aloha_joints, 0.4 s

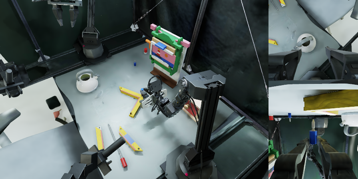R joints -16 15 58 -17 -60 4, 59 -41 75, 0 97 -25, -100 0 1, 13. L joints -41 -38 10 -2 89 3, -149 301 362, -33 -34 -88, -71 71 -1, 48. Camera -311 -529 794, 35 55 -76, 84 -55 -1
[-0.710, -0.661, 0.174, -0.032, 1.557, 0.048, 0.77, -0.282, 0.270, 1.006, -0.300, -1.054, 0.077, 0.22]

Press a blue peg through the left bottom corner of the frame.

[-0.710, -0.661, 0.174, -0.032, 1.557, 0.048, 0.77, -0.283, 0.301, 1.010, -0.301, -1.073, 0.070, 0.00]
